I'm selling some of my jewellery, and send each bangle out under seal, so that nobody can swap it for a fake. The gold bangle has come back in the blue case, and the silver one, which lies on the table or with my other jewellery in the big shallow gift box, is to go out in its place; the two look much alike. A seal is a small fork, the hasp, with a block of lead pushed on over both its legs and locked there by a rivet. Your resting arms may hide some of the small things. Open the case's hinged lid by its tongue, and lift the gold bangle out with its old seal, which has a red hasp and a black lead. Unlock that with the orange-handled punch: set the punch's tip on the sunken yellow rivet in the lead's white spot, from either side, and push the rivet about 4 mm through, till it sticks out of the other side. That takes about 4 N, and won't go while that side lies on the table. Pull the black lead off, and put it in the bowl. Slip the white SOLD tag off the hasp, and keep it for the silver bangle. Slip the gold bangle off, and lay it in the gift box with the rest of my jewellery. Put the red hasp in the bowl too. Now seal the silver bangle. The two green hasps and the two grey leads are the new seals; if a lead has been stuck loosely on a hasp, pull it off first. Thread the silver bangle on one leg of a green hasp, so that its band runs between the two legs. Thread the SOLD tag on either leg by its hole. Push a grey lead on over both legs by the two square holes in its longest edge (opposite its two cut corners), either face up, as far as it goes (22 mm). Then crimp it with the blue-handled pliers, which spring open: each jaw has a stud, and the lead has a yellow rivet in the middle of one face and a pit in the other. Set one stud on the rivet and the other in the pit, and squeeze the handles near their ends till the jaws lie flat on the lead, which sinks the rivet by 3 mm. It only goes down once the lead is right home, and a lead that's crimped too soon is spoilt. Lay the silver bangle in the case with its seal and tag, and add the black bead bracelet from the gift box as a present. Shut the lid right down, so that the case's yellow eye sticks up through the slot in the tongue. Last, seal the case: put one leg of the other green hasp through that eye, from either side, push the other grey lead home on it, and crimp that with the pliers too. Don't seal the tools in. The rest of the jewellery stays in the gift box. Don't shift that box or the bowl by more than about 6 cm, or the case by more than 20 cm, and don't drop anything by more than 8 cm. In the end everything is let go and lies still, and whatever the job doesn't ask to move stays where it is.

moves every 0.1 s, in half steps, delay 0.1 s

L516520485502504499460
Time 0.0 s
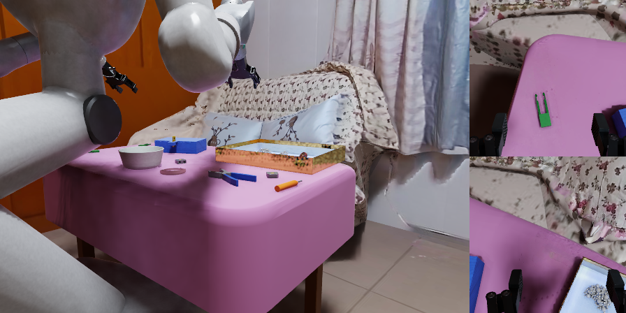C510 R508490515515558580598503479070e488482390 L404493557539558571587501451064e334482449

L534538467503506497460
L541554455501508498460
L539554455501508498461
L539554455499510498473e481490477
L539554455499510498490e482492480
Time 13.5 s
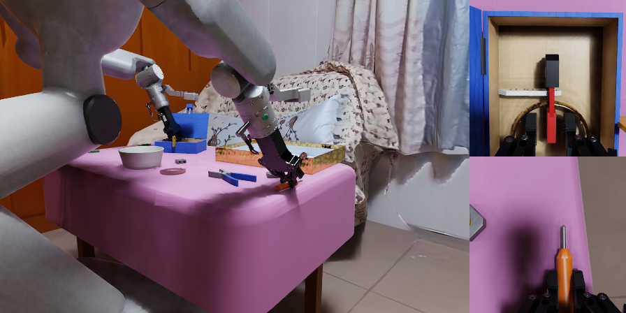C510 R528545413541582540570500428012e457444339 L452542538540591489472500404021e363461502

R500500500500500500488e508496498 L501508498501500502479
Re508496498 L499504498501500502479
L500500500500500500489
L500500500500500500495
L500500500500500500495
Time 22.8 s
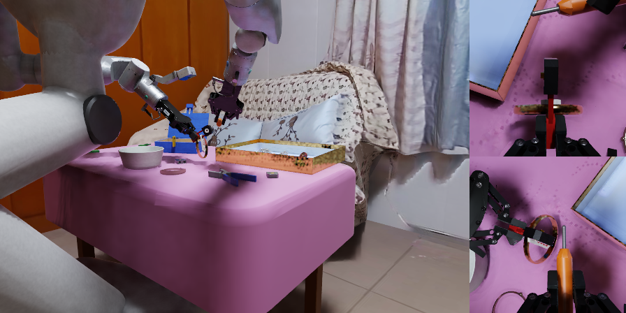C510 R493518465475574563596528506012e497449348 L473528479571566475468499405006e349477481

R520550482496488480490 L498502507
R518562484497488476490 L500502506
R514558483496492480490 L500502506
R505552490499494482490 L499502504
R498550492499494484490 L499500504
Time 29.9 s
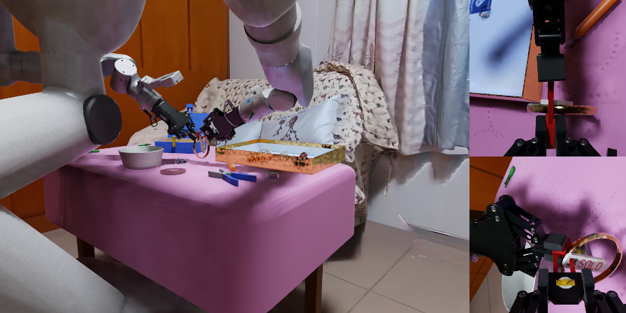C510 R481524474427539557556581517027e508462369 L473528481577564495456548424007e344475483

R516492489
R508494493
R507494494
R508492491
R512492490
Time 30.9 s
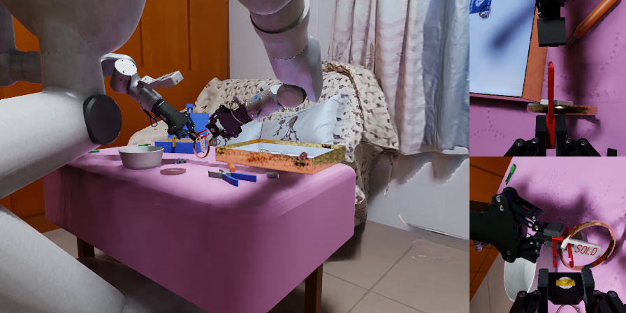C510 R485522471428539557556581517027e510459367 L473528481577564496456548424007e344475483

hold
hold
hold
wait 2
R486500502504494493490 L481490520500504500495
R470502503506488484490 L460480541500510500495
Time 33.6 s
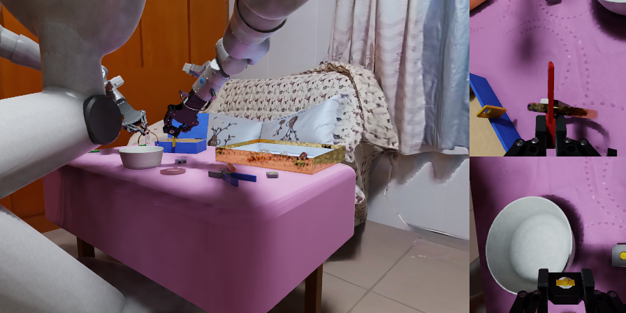C510 R456524471439572533574537556027e513461375 L428528514568564464429547448007e325455495

R437504504507476473490
R440506507509476472490
R438508508507476475490
R440510507507476473490
R440518509507476473490
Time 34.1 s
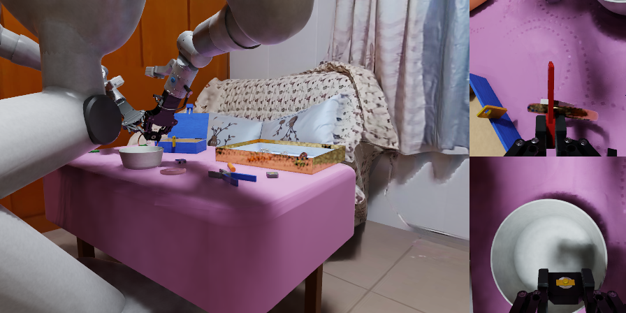C510 R441528471454585525567515572027e512468386 L428528514568564464429547448007e325455495

R442522509508476477490
R465516508504486486490
R487524506503496495490
R499534504
R499536498e499502504
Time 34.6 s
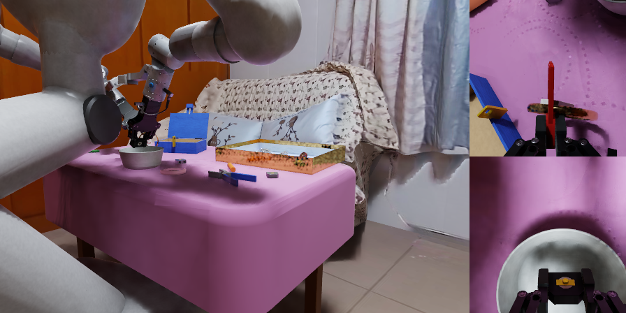C510 R433534472460589524561506579027e509472396 L428528514568564464429547448007e325455495

R498530499499498498490e500502508
R502520501
R501514502
R501514502
R500516500
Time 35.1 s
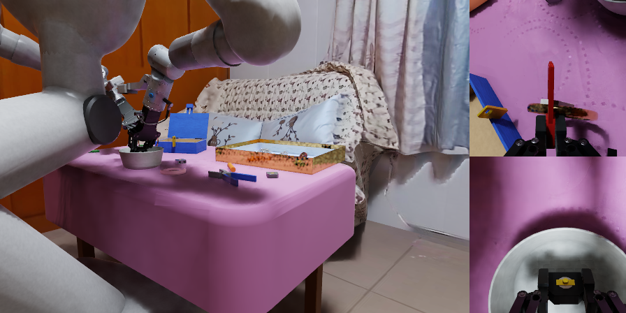C510 R433539472461589524560505580027e509473396 L428528514568564464429547448007e325455495

R500518500
R498518501
R498516501
R498510501500500500514
R500504500500500500510
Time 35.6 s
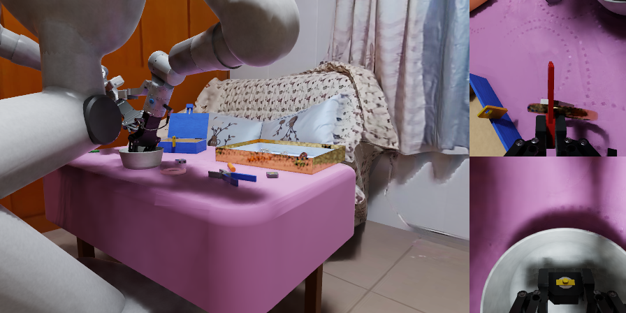C510 R433542472461589524560505580027e508473396 L428528514568564464429547448007e325455495

R500502500499500498508
hold
hold
hold
hold
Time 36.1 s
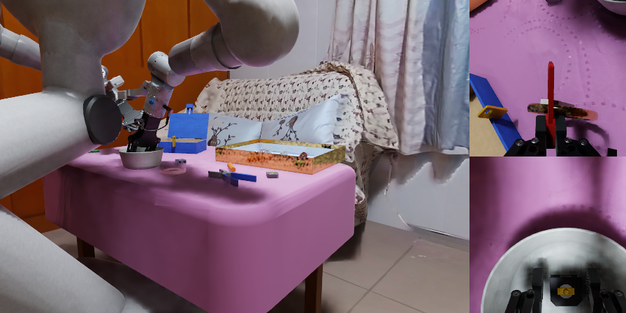C510 R433542472461589523560505580036e508473396 L428528514568564464429547448007e325454495

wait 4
R500472500 L505492490493494512495
R500446500 L511486480486486525494
R497432505504502505500 L515478473487488527495
R498436509506502507500 L513480473485488527495
R497458511515502514493 L517482474485488527494
R496476516523504522493 L523484472485490527494
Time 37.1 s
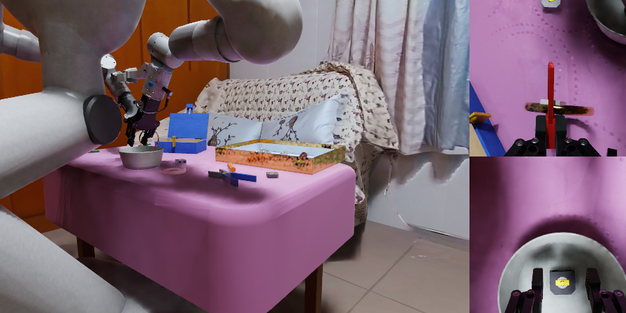C510 R432528475457585529560503580034e510471393 L431525509555575463428520433007e328454498

R512494507524506524495 L526486469485490525495
R522498504522504525500 L526488469485490525495
R535506504520506525500 L515492481492494515495
R538506510522506525500 L509494495e509482516
R541508511521506523500 Le500480515
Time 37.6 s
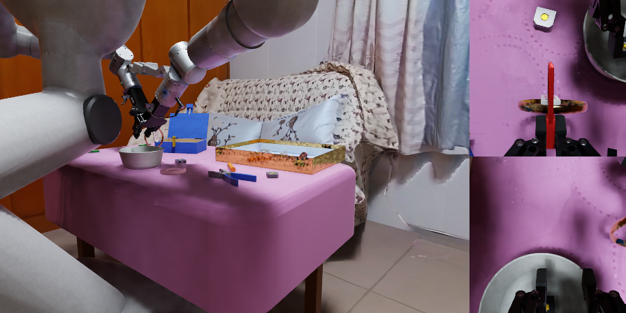C510 R436526479440563549563500577029e513465380 L436522503546579458431501427006e334454501

R539508513521506523500 L495500504
R537508520522506525500
R533508526520504525500
R525506534520504525500
R521502542522506525500 Le501484510
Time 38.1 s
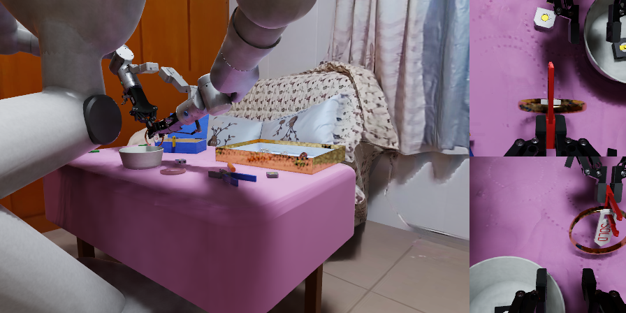C510 R445526486430532563567500575029e511465379 L436523503545579459431501427006e334451503

R513500544521506521500 Le501482512
R507500538516504518500 L497500505
R503496532513502515500
R502498527509502510500
R500498515506502505500
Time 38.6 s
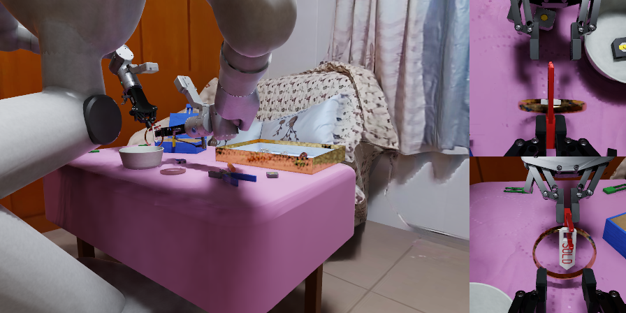C510 R446526494428516568569500573029e506471383 L435522503545579459431502428006e334449504

R494500508
R492502509503500503500 Le502488508
R491502513 Le503486510
R491502513 L497500505
R491500511
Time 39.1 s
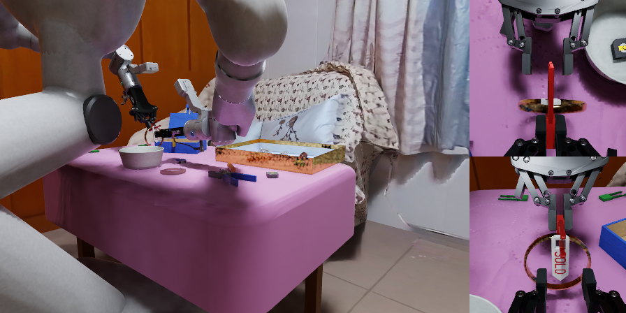C510 R444527497429513569569500572029e504474386 L436522503545579459431502428006e334448505

R493502506
hold
hold
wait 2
R488502508503500503500
R477506515507502504500
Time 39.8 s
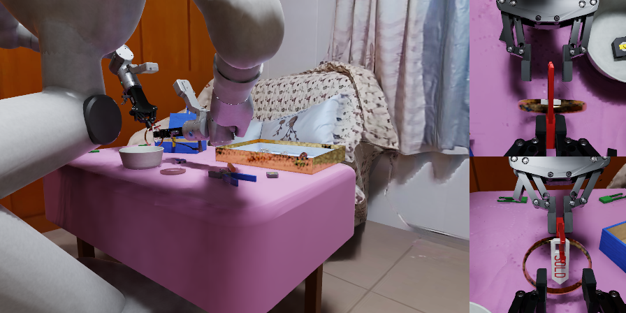C510 R443527498428512569569500572029e502475388 L435522503545579459431502427006e334448505

R474506518
R478508519
R489504514
R496500507
R499500502500500500471
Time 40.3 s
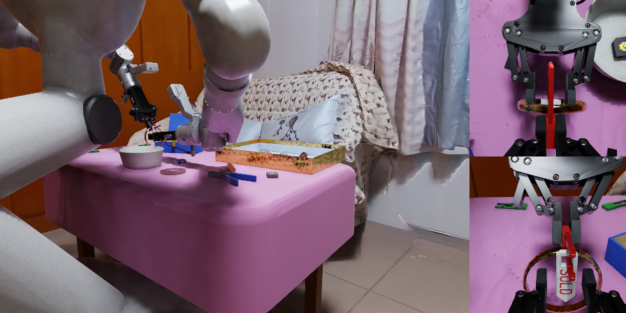C510 R439529501429510569570499572029e498478391 L435522503545579459431502427006e334448505

R499500502500500500471
R501500502500500500482
R500500500500500500485
R500500500500500500485
R500500500498500501485
R507496494
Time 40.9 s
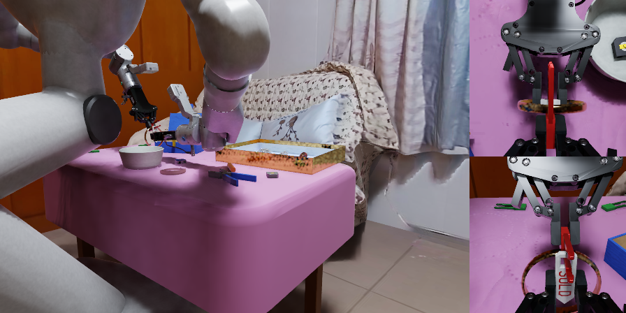C510 R438529502429510569570499572015e499478390 L435523504545579459431501427006e334448505

R511492488
R518492482
R521490479
R522490481
R518490484
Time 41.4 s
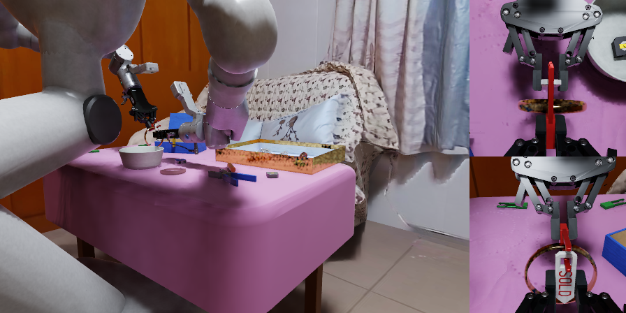C510 R442527498429510569570499572015e501476388 L435523504545579459431501427007e334448505

R514492485
R510494491
R508494493
R510492491
R511494488
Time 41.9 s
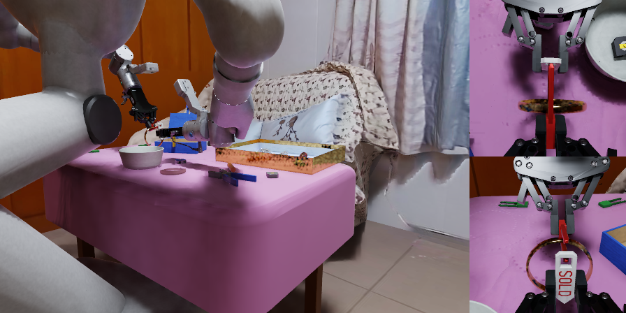C510 R445526496429510569570499572015e503474385 L435523504545579459431501427006e334448505

R511494488
R508494493
R505496496
R502496499
R502496499
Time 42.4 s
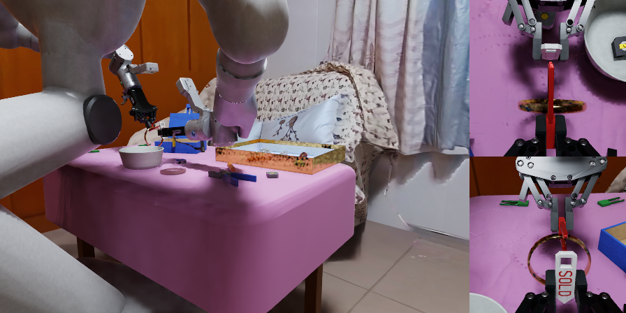C510 R446525494429510569570499572015e505472384 L435523504545579459431501427007e334448505

R502496499
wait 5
R510506493495492485490
R519512486492486471490
R525510486492484467490
R523510487492484467490
R523510485490482465490
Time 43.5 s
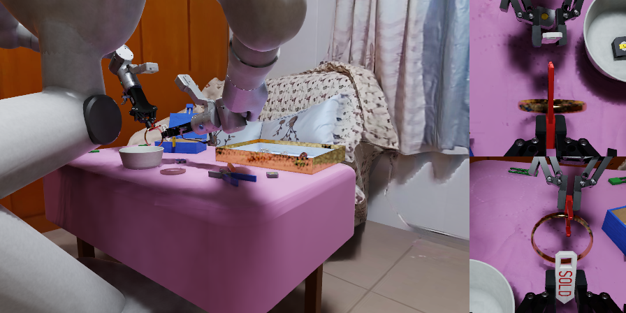C510 R450528491426531560560490579015e512467384 L435523504545579459431501427006e334448505

R523510485490482465490
R523508487492484465490
R523510487490484467490
R521510487490482467490
R524510489490482465490
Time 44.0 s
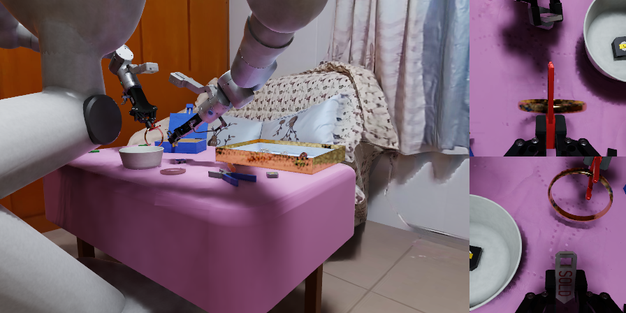C510 R456531486432559544542482589015e519461387 L435523504545579459431501427007e334448505

R524508489490482467490
R524506489492484467490
R524508489492484465490
R521508487490482467490
R522508489490482467490
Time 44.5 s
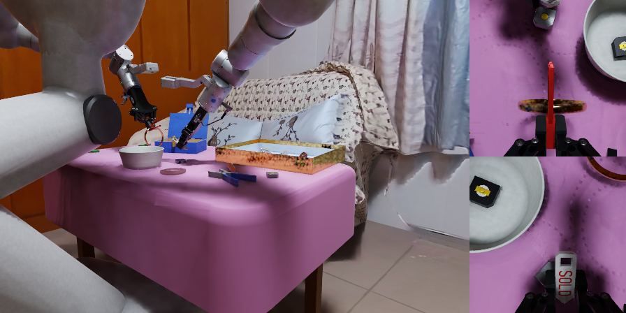C510 R462535482448581527521482596015e523458393 L435523504545579459431501427007e334448505

R522508491492484467490
R519506492493484469490
R518506491490484467490
R518506491490482467490
R517506493493482469490
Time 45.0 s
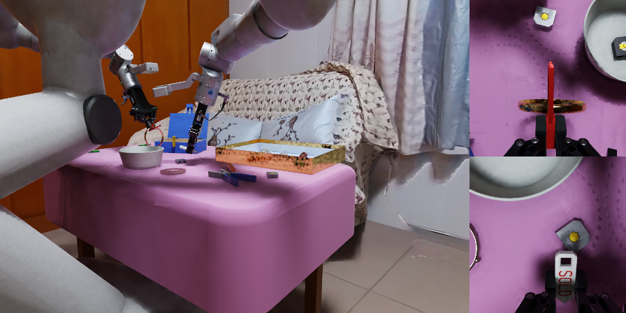C510 R469538477473596512501488599015e525458402 L435523504545579459431501427007e334448505

R519508492492484467490
R518508491490482467490
R516510491491482469490e507484565
R519512494493486471490e507478565
R519506501496490478490
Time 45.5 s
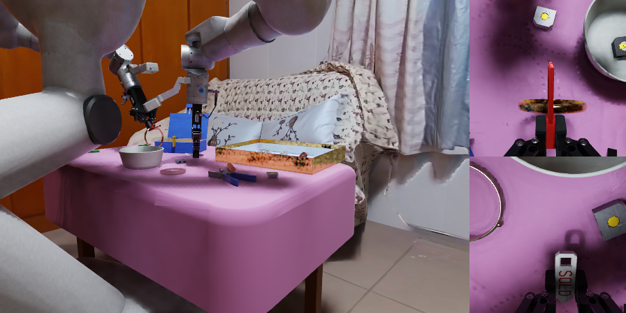C510 R475541473502600501484500599015e525457414 L435523504545579459431501427007e334448505

R506510505500496492490
R501514504
R501516502e507482523
R500516500e510478528
R510512507
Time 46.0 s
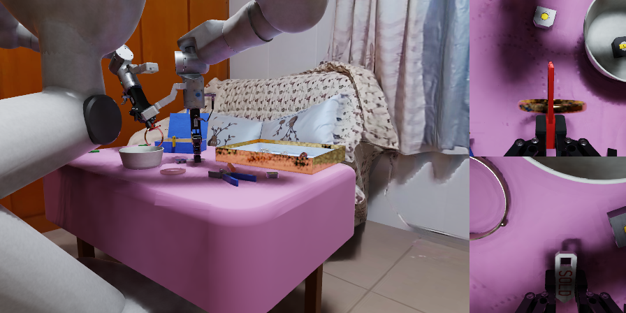C510 R474544473504600501482500598015e525455419 L435523504545579459431501427007e334448505

R506514505
R501510504
R498506501500498500514e503488516
R500502500500498500511e505486515
R506498507501500498509
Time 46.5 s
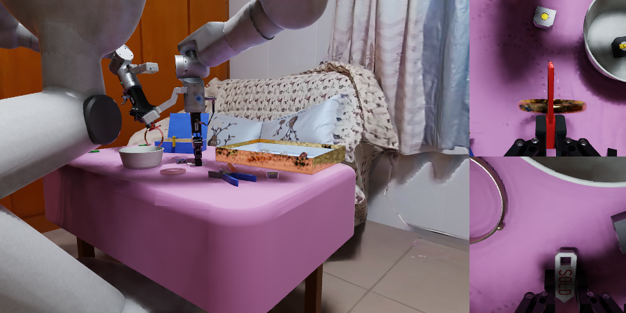C510 R475546473504600500482500598024e526453421 L435523504545579459431501427007e334448505

R504500505
hold
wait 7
R497476503504500505500 L504502499505502494495
R492452509507502510500 L508506498511504488495
R489458518518502518492 L515516495513502488495
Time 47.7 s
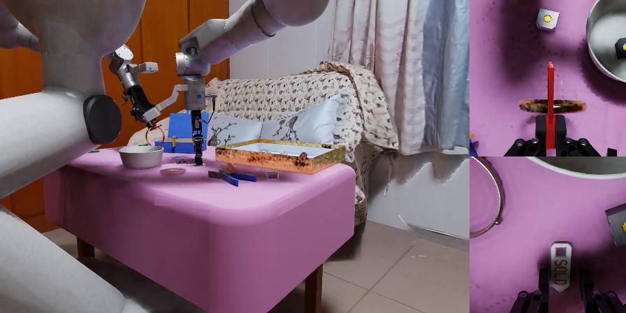C510 R474542474501600503483497599025e528451419 L437523504548579462430508429007e334448505

R482476524524502526492e523478451 L526524495513500488495
R481488514523504529495e521480444 L517518493507500494495
R486486517525504528500 L505508490
R483488513523504529500 L501502498
R483488513522504527500
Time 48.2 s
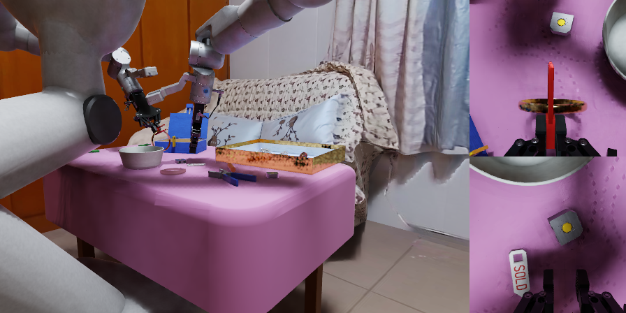C510 R469536482476593527490470595018e532446407 L440526503552578466431516429006e333450503

R482488516523502529500
R481488514523502529500
R487492514522504527500
R486492515521504527500
R486492517521504529500
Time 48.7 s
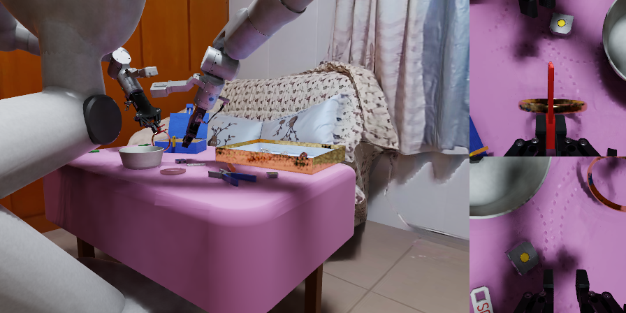C510 R463532487454575547503448585018e533445399 L440526503552578466431516429006e333450503

R484490517523504529500
R484492515522504527500
R482492516523504529500
R480490516523504529500
R480492516523504529500
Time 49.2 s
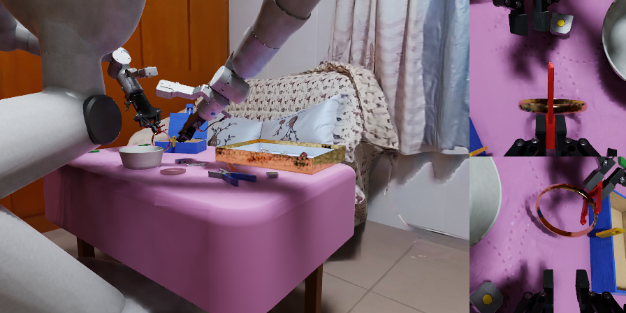C510 R458528493439547564522433571018e530449397 L440526503552578466431515429006e333450503

R478490519523502529500
R480492518523502529500
R480490518522504527500
R481494514519502523500
R484496511513502517500
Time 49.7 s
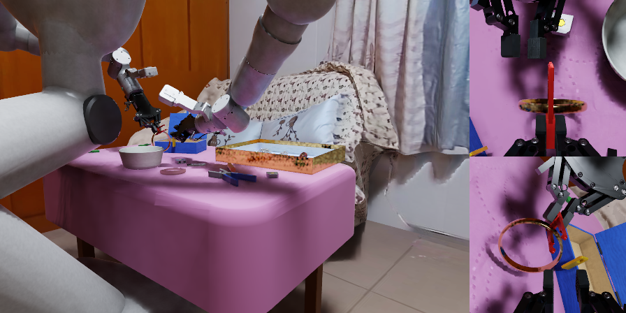C510 R453524498433516572541427554018e525458399 L440526503552578466431515429006e333450503

R491502511507502508500
R488502510
R488502510501500504500
R490500509503500503500e486516502
R491500511
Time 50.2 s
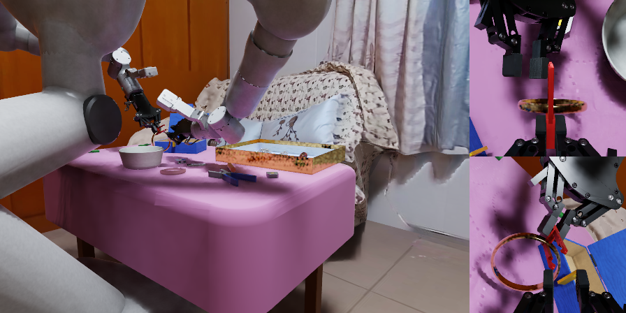C510 R451525501433510574545427551018e521462402 L440526503552578466431515429006e333450503

R492502507501500504500
R496502501
hold
hold
hold
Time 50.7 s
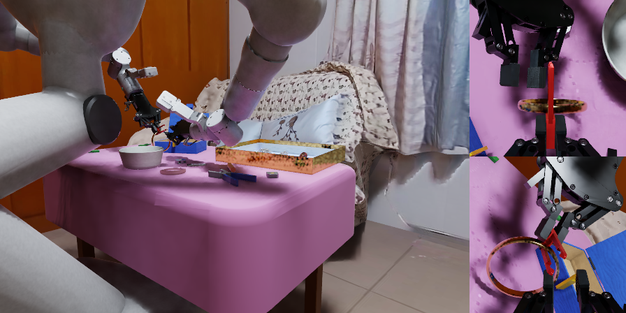C510 R450525502433509574547428551018e519465403 L440526503552578466431515429006e333450503

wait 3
R488504510499498498500
R479508521
R478508525
R481510522
R487508514
R492504509
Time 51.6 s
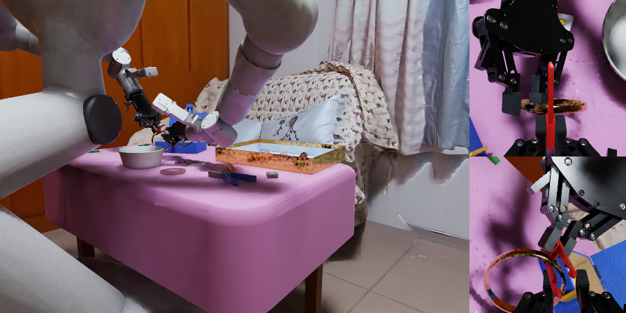C510 R445527507432509573546427551018e517467406 L440526503552578466431515429006e333450503

R499502502498500499481
R501502502498500499481
R500500500499500498491
hold
hold
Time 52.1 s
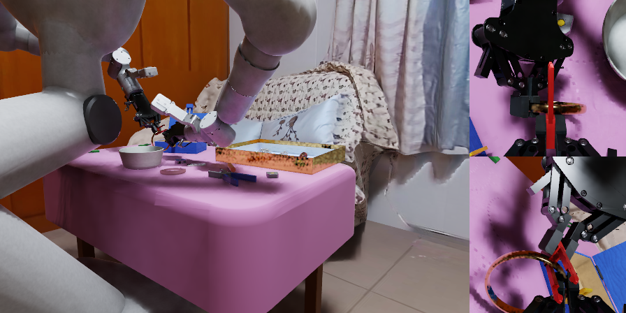C510 R445527507433510573546427552003e517467406 L440526503552578466431515429006e333450503

hold
R506496492
R511492488
R516492483
R519490478
R519490480
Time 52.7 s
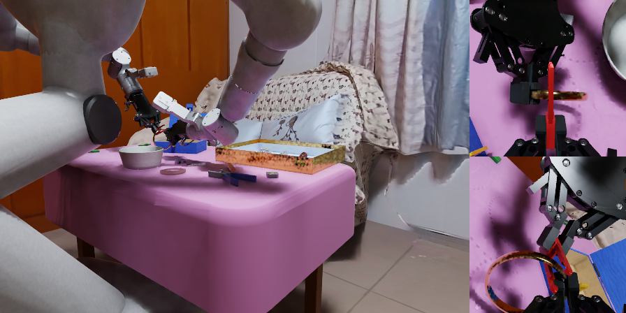C510 R448526504433511573545427552003e519465404 L440526503552578466431515429006e333450503

R518492482
R513492486
R508496491
R507494494
R508494491
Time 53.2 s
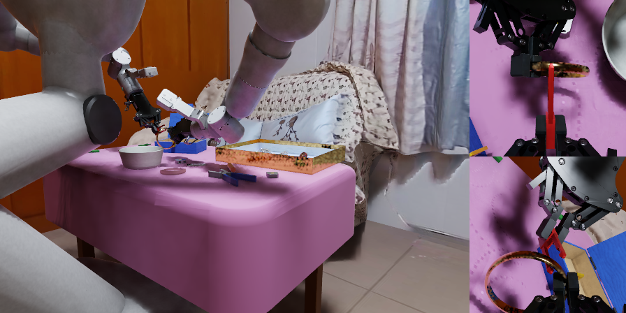C510 R451524501433511573545427552003e521462401 L440526503552578466431515429006e333450503

R510494491
R510494491
R508494493
R505496496
hold
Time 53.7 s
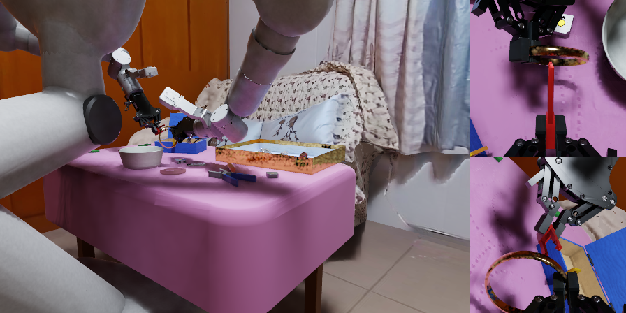C510 R453524499433511573545427552003e523460399 L440526503552578466431515429006e334450504

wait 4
R525498486 L496500472506506507495
R553498474 L492500444510510514495
R570502469 L496496428510514514495
R545504483 L500494456507508508495
R533502499489504491498 L497496455507510508495
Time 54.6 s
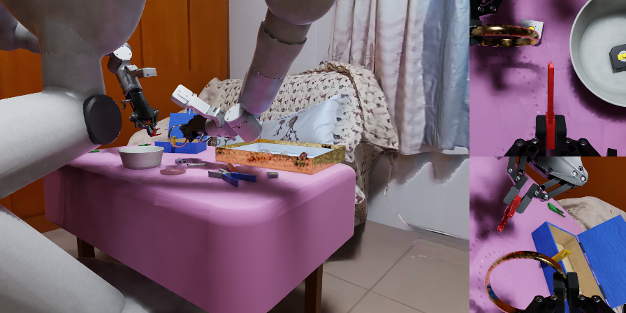C510 R463523494433510573545427552003e526455396 L439526493543585469426513435006e335449504

R535494506480506487497 L491502440511514516495
R540488507481506487498 L495500433510514514495
R534488509482506489498 L496506437510514514495
R533492511478506488498 L491516434509516516495
R531490512481504487498 L496514437508516514495
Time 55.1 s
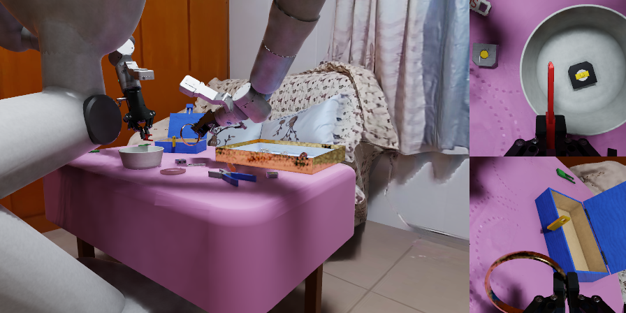C510 R472522496439533572540435564003e532446393 L436530476525593474417507445006e342451506

R536488515479506485498 L499530461504510507495
R541492517472508483498 L501550481501506502495
R543490519472508481498 L496554493
R543490519472510481498 L498544494
R542494517472510481498 L499524498501500502514
